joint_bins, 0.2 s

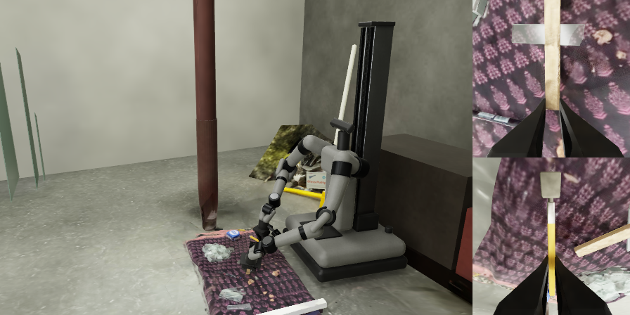R joints -23 48 -62 -112 -58 22 -73, 362 -135 64, 7 -13 -99, 80 59 -2, 8. L joints -22 14 -30 -60 -44 -16 -60, 490 62 24, 2 -43 -90, -92 35 -18, 18. Camera 967 1696 1116, -24 -93 -29, -97 25 0

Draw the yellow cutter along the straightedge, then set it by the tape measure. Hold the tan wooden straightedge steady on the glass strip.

136 107 131 134 119 192 110 0 128 128 128 128 128 128 128 0
